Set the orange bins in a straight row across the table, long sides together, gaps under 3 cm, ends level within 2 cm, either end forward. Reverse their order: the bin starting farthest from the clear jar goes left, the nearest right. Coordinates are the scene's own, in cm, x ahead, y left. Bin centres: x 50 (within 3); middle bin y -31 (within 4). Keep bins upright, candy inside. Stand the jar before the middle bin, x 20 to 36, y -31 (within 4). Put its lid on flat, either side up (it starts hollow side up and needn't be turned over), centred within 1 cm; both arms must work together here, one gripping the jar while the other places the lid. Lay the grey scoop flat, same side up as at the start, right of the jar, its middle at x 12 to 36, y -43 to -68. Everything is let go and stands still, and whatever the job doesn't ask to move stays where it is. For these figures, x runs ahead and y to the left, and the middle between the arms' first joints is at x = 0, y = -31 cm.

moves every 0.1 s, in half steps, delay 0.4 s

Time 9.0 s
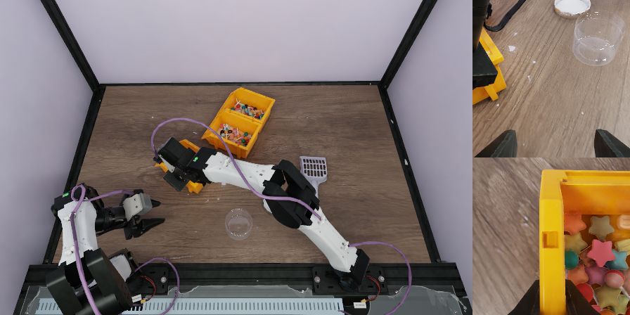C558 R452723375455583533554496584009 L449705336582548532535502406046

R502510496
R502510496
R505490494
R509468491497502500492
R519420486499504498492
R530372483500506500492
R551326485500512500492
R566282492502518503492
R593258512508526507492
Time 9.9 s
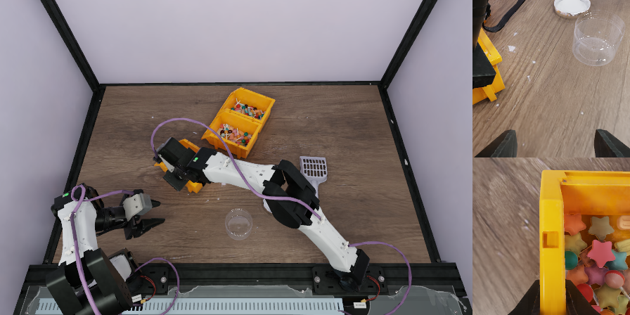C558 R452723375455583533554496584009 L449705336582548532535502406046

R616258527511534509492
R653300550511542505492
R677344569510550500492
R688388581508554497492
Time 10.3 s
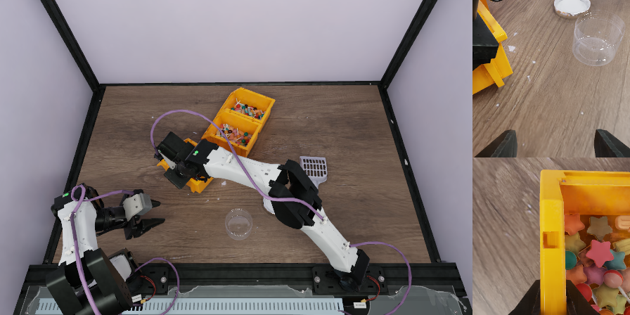C558 R456710372458586530556499583009 L449705336582548532535502406046

R689420580505554494492
R686440575505554494492
R680446574506552495492
R677450574508550497492
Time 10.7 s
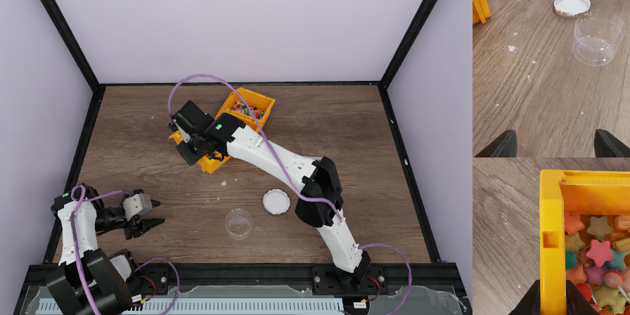C558 R475688381460583539571500571009 L449705336582548532535502406046

R674446576510550497492
R671450578513548498492
R665456577513548498492
R660468577513546498492
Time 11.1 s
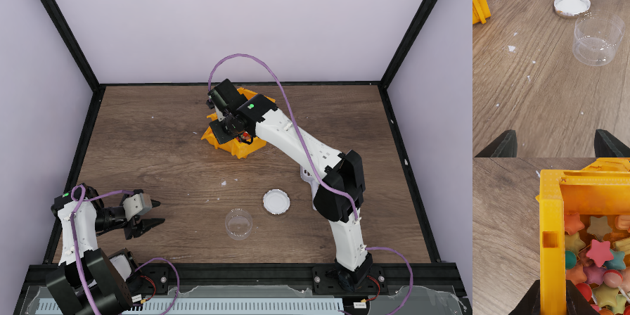C558 R499688394473585545585500552009 L449705336582548532535502406046

R657474579516546498492
R648498580515542497492
R639520579514540495492
R615550572511532495492
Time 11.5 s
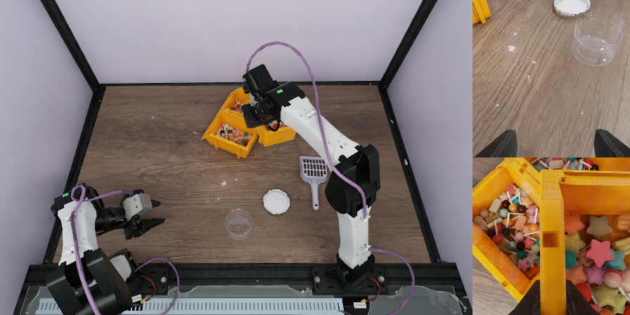C558 R523690407485586548595499532009 L449705336582548532535502406046

R591578567510526493492
R560592552508518494492
R542588544508512494492
R527562537511508495492
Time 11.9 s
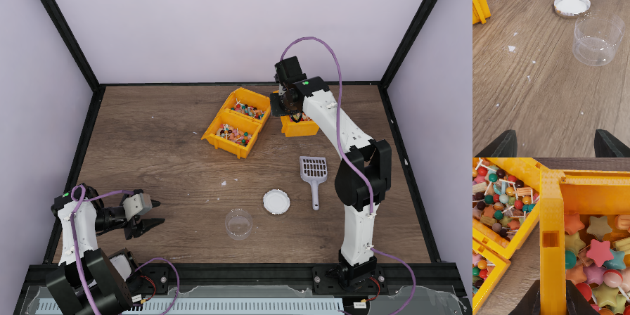C558 R543695418493584553599500514009 L449705336582548532535502406046

R522538536515506497492
R518516531515506497492
R518506524514504495492
R515502521511504495492
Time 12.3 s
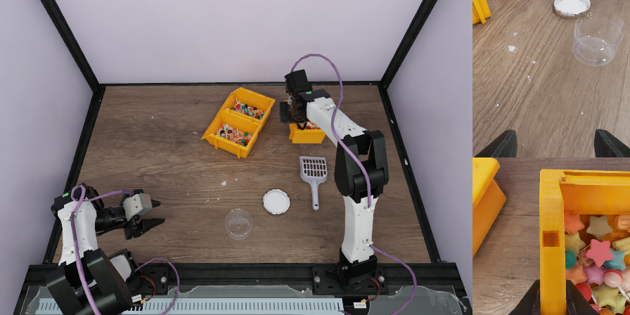C558 R550716422497586550600499508009 L449705336582548532535502406046

R517506517508504494492
R518508514508504494492
R520510510505504494492
R519512506502504493527
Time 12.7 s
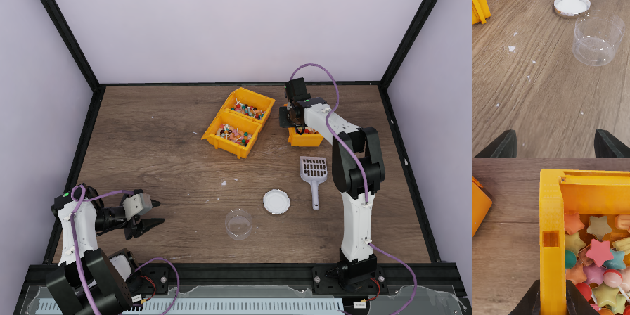C558 R550722425496584553600500507009 L449705336582548532535502406046

R518510501501504494527
R519510499498504494523
R518506494496504495500
R517502493496504495500
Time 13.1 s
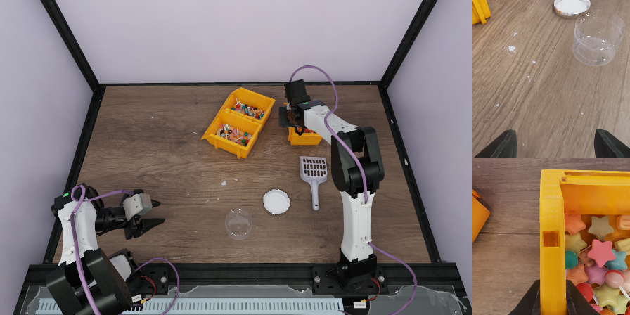C558 R550722427497582557600499507012 L449705336582548532535502406046

R517502493495504494500
R519504491495504494500
R517504490495504494500
R517504490495504494500
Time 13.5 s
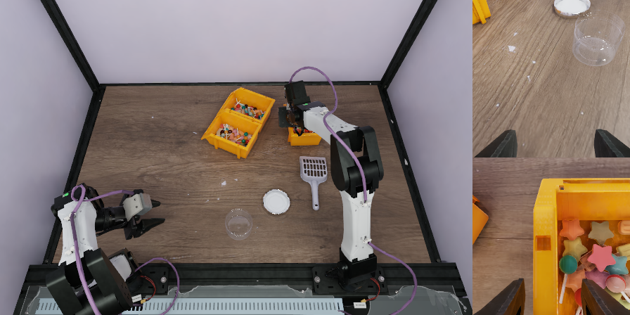C558 R550723428497582558600499507034 L449705336582548532535502406046

R517504490495504494500
R517504490495504494500
R517504490495504494500
R517504490494504495500
R517504490495504494500
R513502491494502495500
R510502490496502495500
R509502491495502496500
R507500492
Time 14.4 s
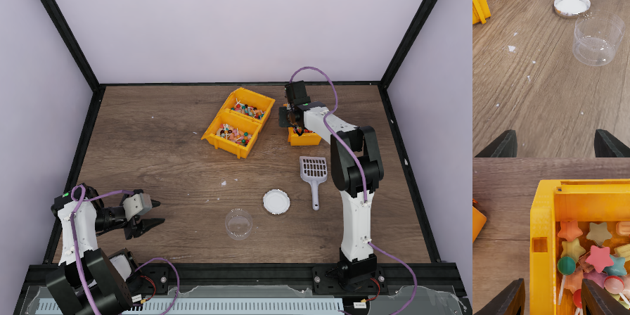C558 R551723428497582558600499506034 L449705336582548532535502406046

R507500492
R508500494
R508498494
R508498494
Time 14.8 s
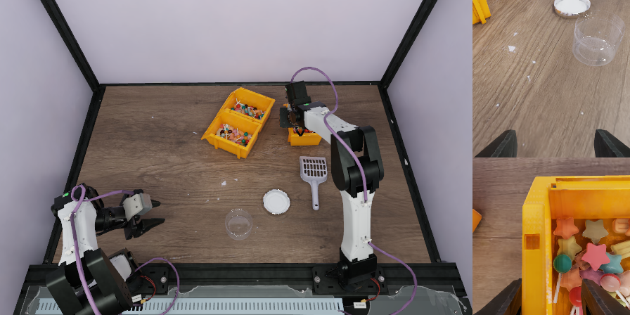C558 R551724428498582557600498506034 L449705336582548532535502406046

R508498494
R505498494
R505498494
R506498495
R505496496
R504496499
R503496498
R504496499
R504496499
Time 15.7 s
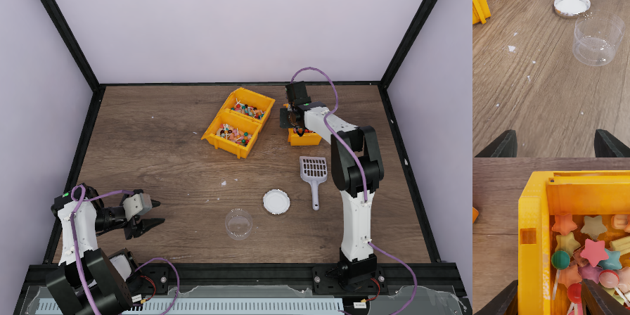C558 R551724427498583556600498506034 L449705336582548532535502406046

R504496499
R504476495
R505456489
R504414482
R500368480
R490326475510494500500
R479300468514490502500
R442336451515468504500
R408390436511448505500
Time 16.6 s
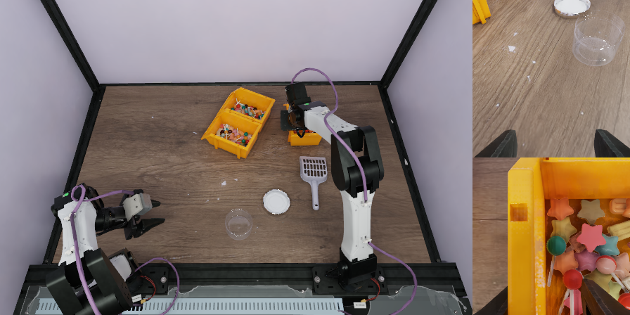C558 R552724424500586551600496506034 L449705336582548532535502406046

R373446421506428505500
R355482413502418506500
R351488418505414506506
R354472428511414512506
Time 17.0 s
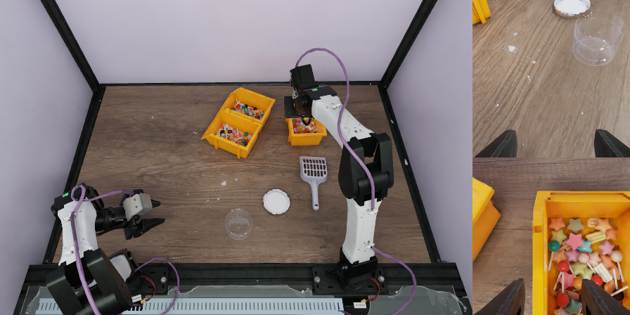C558 R550700422496582558599496512034 L449705336582548532535502406046

R350454434516412515506
R349446432517412517500
R346452432519412519500
R344460428517412517500
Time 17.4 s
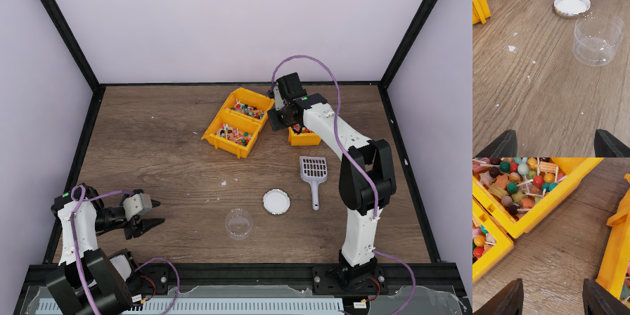C558 R532705411477585547588498548040 L449705336582548532535502406046

R357484450515428517500
R371508473512442516500
R402520495509464513500
R431522503507476512500
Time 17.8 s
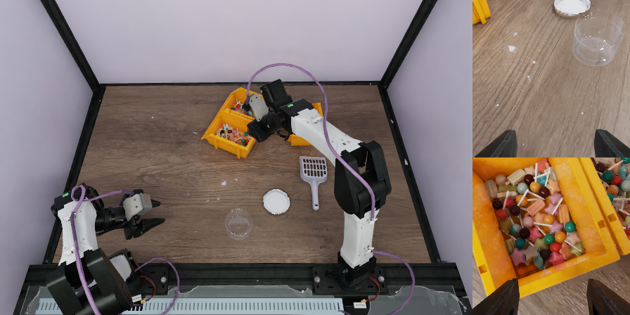C558 R512704403457582536563499578042 L449705336582548532535502406046

R451496504508486511500
R458474503509488513500
R463470500508490514500
R466472498507490512500
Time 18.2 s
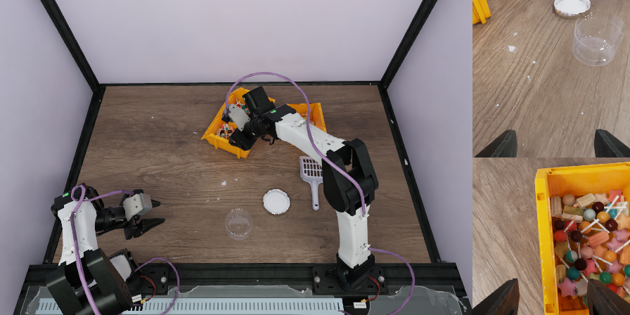C558 R500711400449582527547499588042 L449705336582548532535502406046

R465472496505490511500
R466474495505490511500
R468474494504490509500
R468474494504490509500
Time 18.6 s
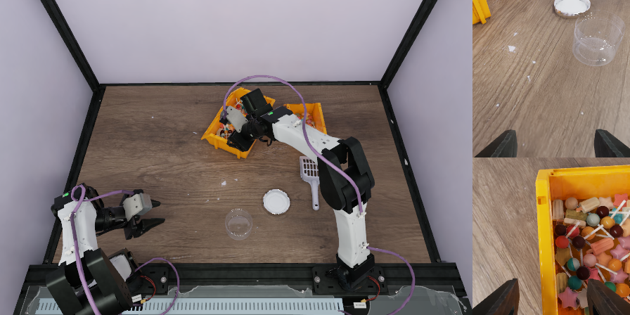C558 R499711402448580529546498589042 L449705336582548532535502406046

R468474494504490509500
R468474494504490509500
R468474494504490509500
R471478494503492510500
R480484497503494508500
R490492500501498504500
R497494502
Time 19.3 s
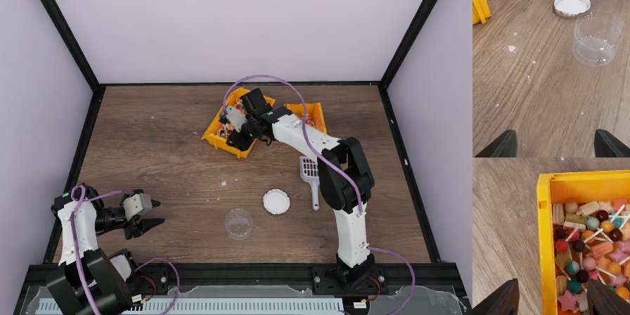C558 R497710401446579529545498590042 L449705336582548532535502406046

R497496502
R498496501
hold
hold
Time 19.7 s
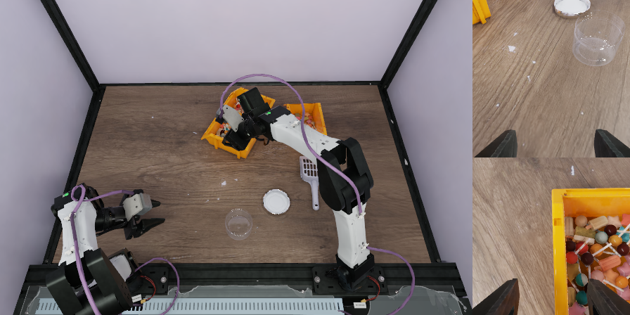C558 R495708401443578528542498591042 L449705336582548532535502406046

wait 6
R490524510
R482544516501498502500
R480552517
R479558513
R481548511
R481536511
R483532510
R487530509
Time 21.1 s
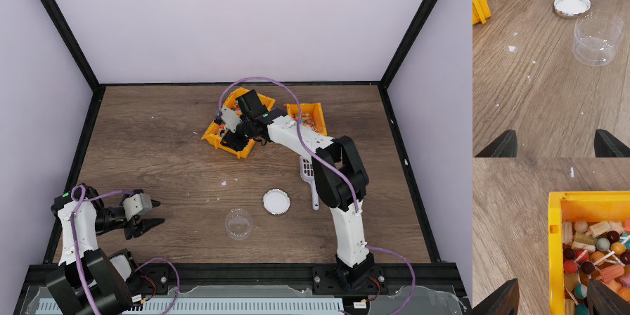C558 R492716403443578527542499591042 L449705336582548532535502406046

R490520507
R490516507
R490516507
R489518505
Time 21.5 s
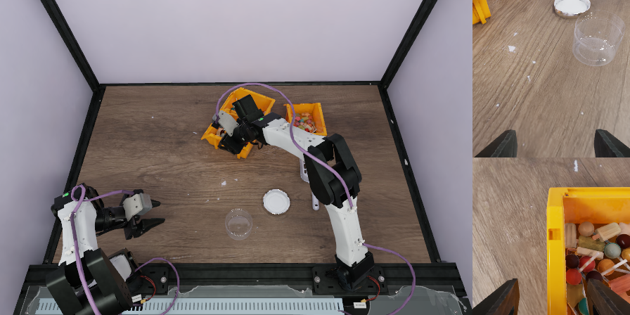C558 R490720404443577527541499591042 L449705336582548532535502406046

R492520503
R496518501
R498514501499502498489
R501514502499502498489
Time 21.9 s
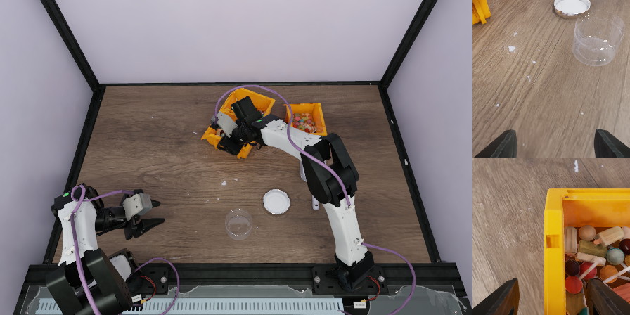C558 R489722405442577528541498591042 L449705336582548532535502406046

R500514500499502498462
R502514499499502498469
R502514499498502497484
R505522494493502498491
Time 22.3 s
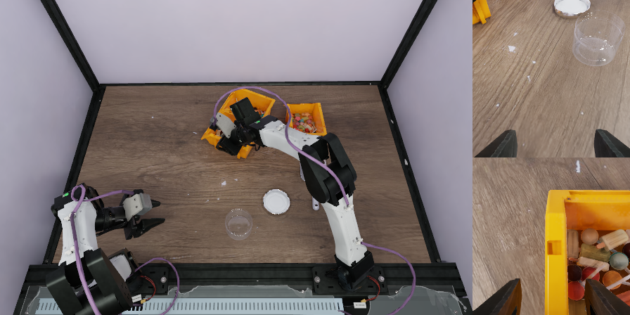C558 R489723405442577528540498591032 L449705336582548532535502406046

R505522494493502498491
R504522492495502496491
R504522492495502496491
R505522494495502496491
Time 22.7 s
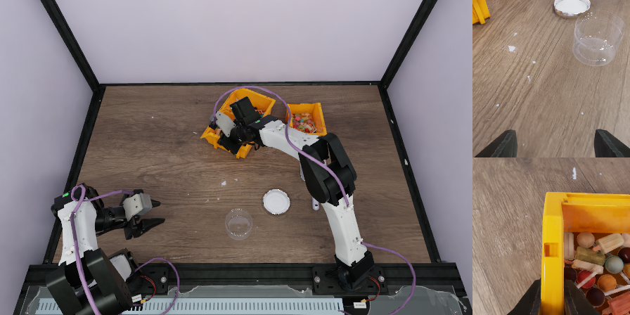C558 R488722406441576529540496591010 L449705336582548532535502406046

R504522492493502498491
R505522494493502498491
R505522494495502496491
R505522494495502496491
R505522494495502496491
R505522494495502496491
R504522492493502498491
R504522492495502496491
R505522494495502496491
R505520494495502496491
R505520494493502498491
R509504486 L508498514498498501500
R512488479496502498491 L517496527498494501500
R525452460497504500491 L527494547500490503500
R536416441500504500491 L530492565501484502500
R558390413500510500491 L532494578497478500500
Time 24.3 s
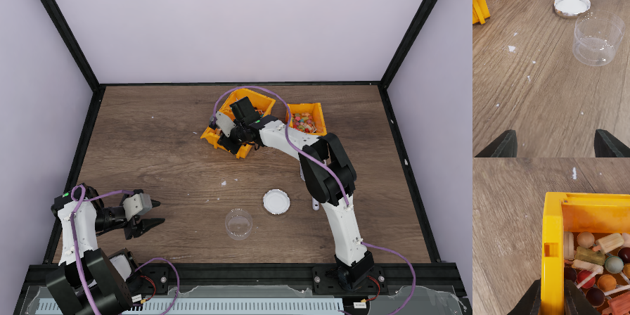C558 R488722406441576529541496591010 L450705336582548531535501406046

R571364404504514502491 L531502586493474498500
R586368400508522504491 L531506596493470500500
R600386403511526505492 L532504605495466504500
R611424401510532503492 L538500621496464505500
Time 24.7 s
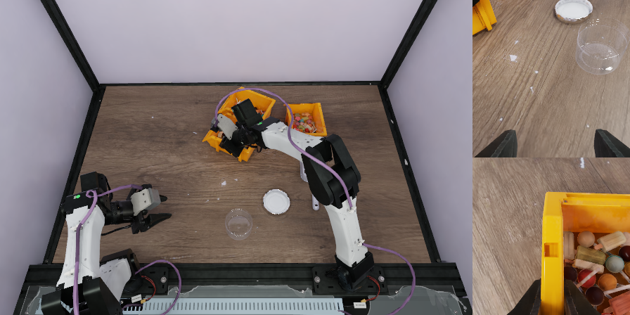C558 R492720399443578526541499591010 L456703340582549531534504406046

R617456402507536500492 L545496633499460506500
R619474406506538498492 L553488654503456508500
R618476411507538500492 L564468676512452506500
R608476421508534501492 L574450693519450506500
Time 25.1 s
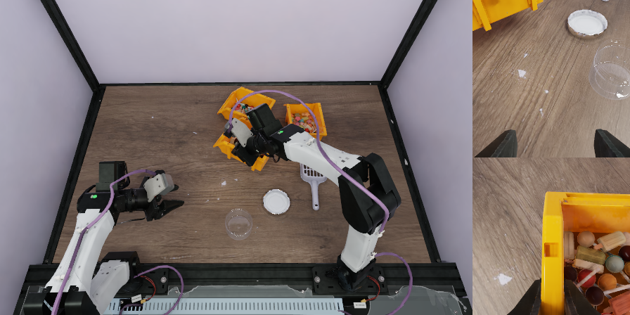C558 R505704382444577532548499588010 L464704350580551533539498408046

R598480431508532501492 L578448698521448505500
R576486455507526500492 L581454693520448503500
R560494471505520496492 L583456689518448501500
R539498489504516495492 L588464681517448503500
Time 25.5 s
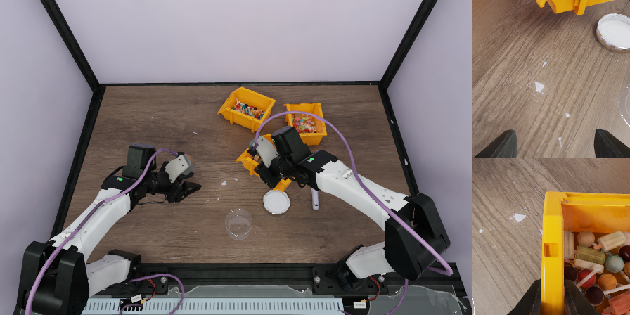C558 R524702363450576540561499579010 L476707370571559538552492415046

R528500497504512495492 L588468676517448503500
R522498504505510496492 L594476666516450501500
R520496503506508498492 L595486658514450502500
R518496504506508498492 L599500646510450503500
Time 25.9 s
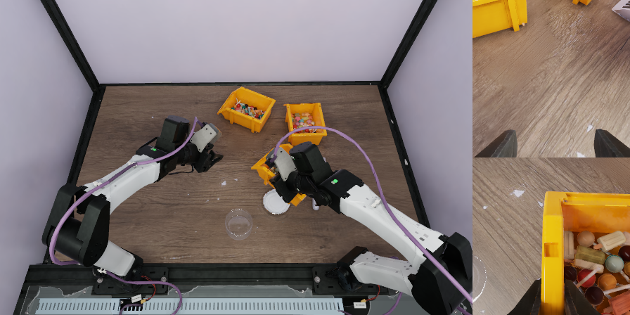C558 R530701357452576544566499575010 L491706394561562550566495425046

R518496504506508498492 L599512636508450504500
R518494504506508498492 L586516615506454505500
R518492504506508498492 L569516598506458505500
R518494504506508498492 L539510573506464505500
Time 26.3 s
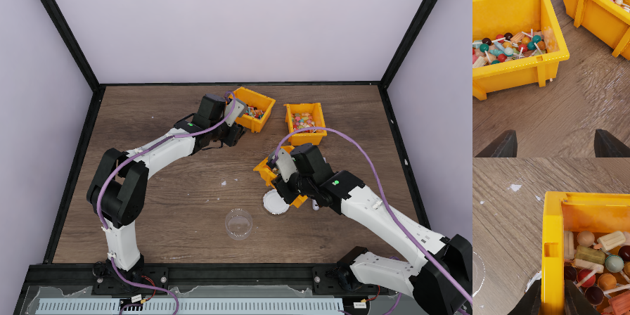C558 R530702357453577544566499575009 L506706413551562559576498436046

R518492504506508498492 L518500556508470504500
R516492505507508500492 L500492537507476502500
R516492505507508500492 L496486528510482500500
R516492505507508500492 L496484522512486499500
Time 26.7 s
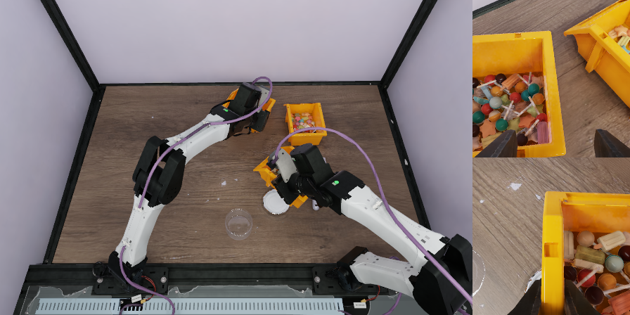C558 R530702356453577543567499575009 L521711427542564564584499446046

R516492505507508500492 L498482521512488499500
R516490505509508499492 L500482520513488498500
R515490507507506500492 L501480522513490498500
R510492507506504498492 L502480523513490498500
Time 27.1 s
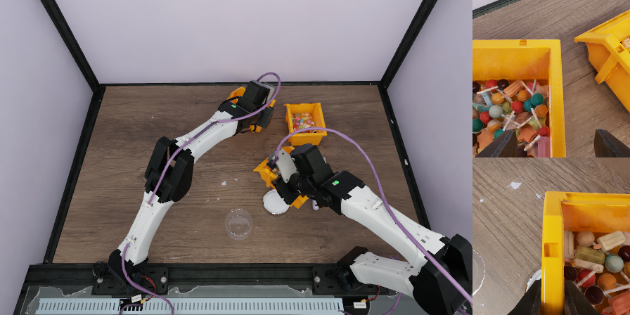C558 R530702356453577543567499574009 L521713429537566565587500451046

R508498507 L504480522513490498500
R504498505 L504478522513490498500
R505498506 L504478522515490497500
R505498506 L504480522515490497500
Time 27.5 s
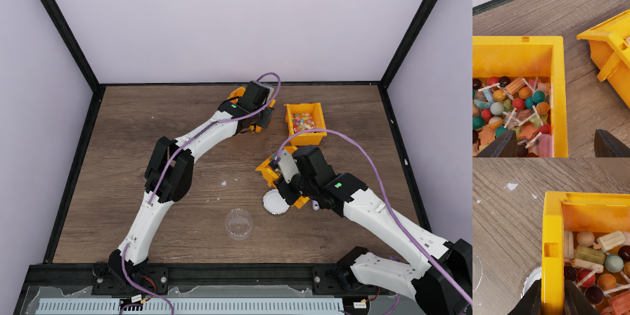C558 R532701356453576546568498573009 L521713429536567565587500452046

R505498506 L502480523515490497500
R505498506 L504482522515490497500
R505498506 L504480522515490497500
R505498506 L504480522515490497500
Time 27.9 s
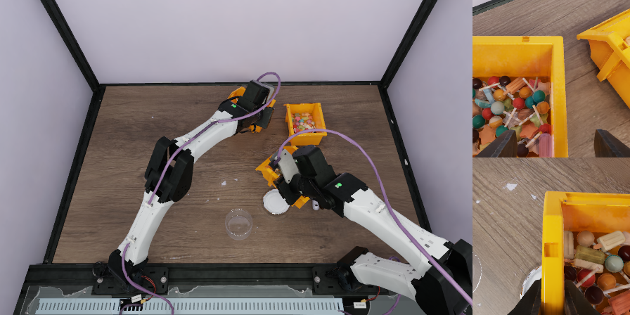C558 R532701356454576546568497573009 L521713429536567565588499452046

R505498506 L502482523515490497500
R505498506 L504482522515490497500
R504498505 L504480522515490497500
R504498505 L504480522515490497500
R504498505 L516494528515494497500
R504498505 L528506532515500497500
R502498503 L532518541515500497500
R502498503 L532520544515498497500
R502498503 L526512543516498498500
R504498505 L524498540516498495500
R504498505 L520488535516498495500
R502498503 L516488533515496497500
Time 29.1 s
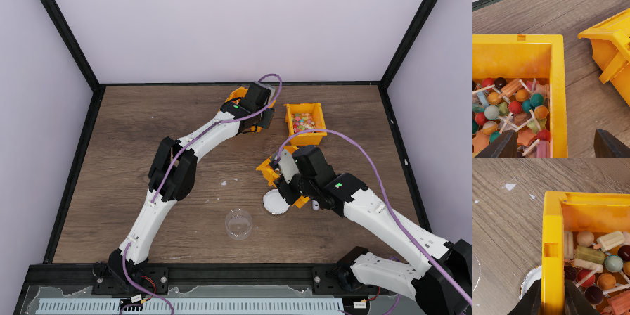C558 R532701356454576546568497573009 L523719432536568564588500452046

L515492531515496497500
L512496531513496498500
R502498503 L509498526513496498500
R502498503 L508494524513496498500
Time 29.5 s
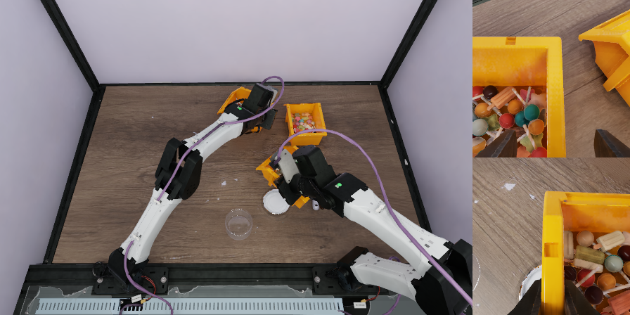C558 R532701356454576546568497573009 L525721435537566565587500451046

L505494521512496499485
L505496521512496499485
L505496521512496499460
L504496519512496499468
